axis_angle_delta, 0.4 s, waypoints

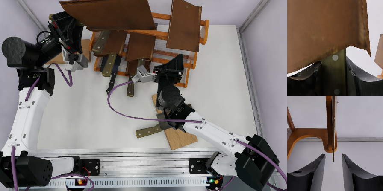R 389 -123 299, 99 -12 4, -3 1 100, 30. L 450 193 449, 52 -83 19, 5 -19 -98, 31. Camera 56 15 885, 31 -2 -95, -1 -100 1

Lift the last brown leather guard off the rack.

right position: 1.1 -1.1 -0.1; rotation: -0.30 0.08 -0.95 2.4
left gripper: 0.0
